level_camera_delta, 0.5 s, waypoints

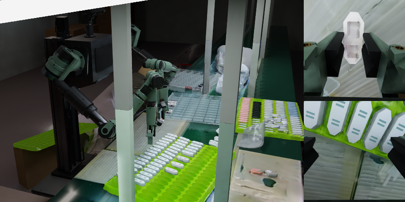R -1 762 1514, 0 100 0, -17 0 -98, 73. L 52 779 1849, 3 99 10, -91 7 -41, 20. Camera 846, 0 34 94, 100 0 0

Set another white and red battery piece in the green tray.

R501500501500499499502 L472514378490571506495
